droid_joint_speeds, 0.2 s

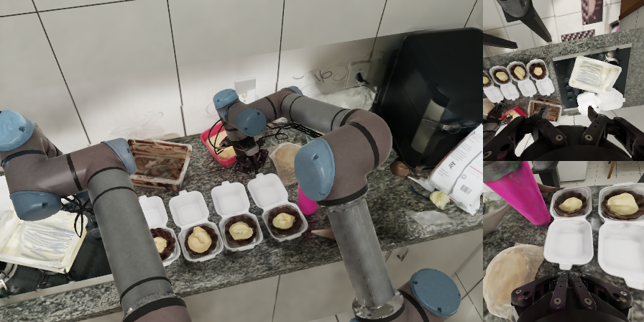R joints 108 -48 76 -95 -99 9, 560 -27 25, -32 -26 -91, -23 95 -20, 0. L joints 101 -107 108 -110 -97 21, 419 492 349, 33 -6 -94, 17 98 0, 88. Camera -294 231 1214, 61 -15 -78, -23 -97 0

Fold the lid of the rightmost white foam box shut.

[0.00, -0.14, -0.05, 0.19, 0.00, 0.00, 1.00, 0.00, 0.00, 0.00, 0.00, 0.00, 0.00, 0.00]
